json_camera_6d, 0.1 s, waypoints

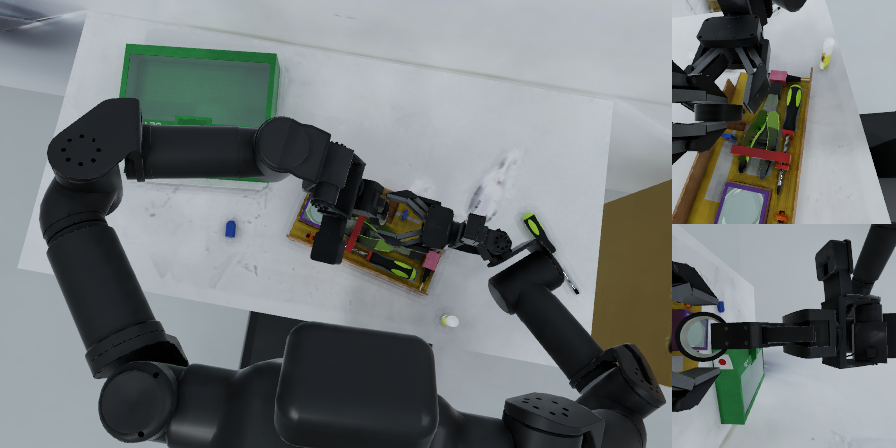R 92 -17 1050, -96 -27 4, 27 -95 13, 64. L 73 -25 1034, 40 23 89, -88 -18 44, 20. Camera 1191, 0 -14 -99
{"right": {"position": [0.092, -0.017, 1.050], "rotation": [-0.001, -0.136, -0.991, 0.271, -0.954, 0.130], "gripper": 0.064}, "left": {"position": [0.073, -0.025, 1.034], "rotation": [-0.263, 0.956, -0.127, -0.879, -0.183, 0.441], "gripper": 0.020}}

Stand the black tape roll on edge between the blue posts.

{"right": {"position": [0.162, 0.002, 1.047], "rotation": [-0.002, -0.136, -0.991, 0.271, -0.954, 0.130], "gripper": 0.066}, "left": {"position": [0.073, -0.025, 1.034], "rotation": [-0.260, 0.957, -0.127, -0.875, -0.178, 0.450], "gripper": 0.000}}
